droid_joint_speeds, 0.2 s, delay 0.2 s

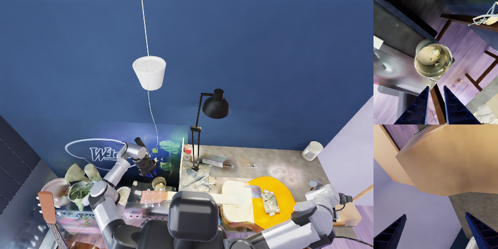R joints 70 -126 -25 -60 -83 25 119, 329 -840 125, 17 -73 -66, 37 67 -65, 90. L joints -63 54 -38 -70 85 90 30, 458 218 21, 2 -27 -96, 58 -78 23, 24. Camera -128 0 1157, 68 2 -73, 5 -100 3

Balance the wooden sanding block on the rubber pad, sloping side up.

[0.98, -0.35, -0.39, 0.61, -0.94, -0.38, -0.53, 0.12, 0.00, 0.00, 0.00, 0.00, 0.00, 0.00, 0.00, 0.78]
